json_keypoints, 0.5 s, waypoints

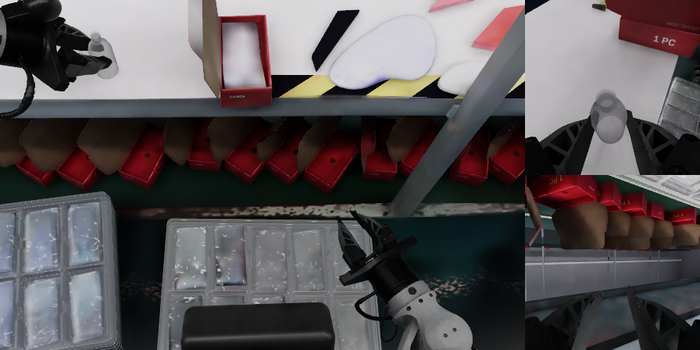R 343 -178 204, 87 46 -15, -47 88 1, 31. L 503 214 463, 37 -61 -70, -87 -49 -3, 33. Camera 1 13 1117, 42 -4 -90, -2 -100 4
{"right": {"points": [238.0, -234.3, 222.6, 354.7, -201.1, 204.2, 330.6, -155.8, 204.5]}, "left": {"points": [459.5, 287.3, 547.1, 480.1, 201.1, 462.0, 526.6, 227.2, 463.4]}}

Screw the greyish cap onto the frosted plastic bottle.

{"right": {"points": [237.9, -234.1, 222.7, 354.8, -201.5, 204.2, 330.6, -155.7, 204.6]}, "left": {"points": [459.9, 288.1, 549.0, 468.3, 195.7, 463.0, 538.1, 235.1, 464.9]}}
